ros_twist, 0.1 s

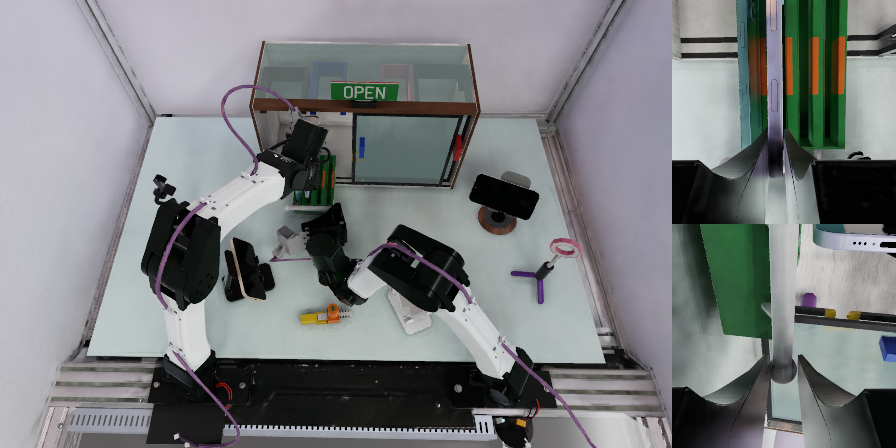R 403 33 54, 98 15 -15, 15 2 99, 19. L 447 102 119, 69 -2 -72, -4 -100 -1, 10. Camera -169 6 955, 51 2 -86, 2 -100 -2

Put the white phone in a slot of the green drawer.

right_twist: {linear: {x: 0.000, y: 0.000, z: 0.000}, angular: {x: 0.00, y: 0.00, z: 0.00}}
right_gripper: {position: 0.000}
left_twist: {linear: {x: -0.004, y: -0.001, z: -0.027}, angular: {x: 0.00, y: 0.00, z: 0.00}}
left_gripper: {position: 0.000}
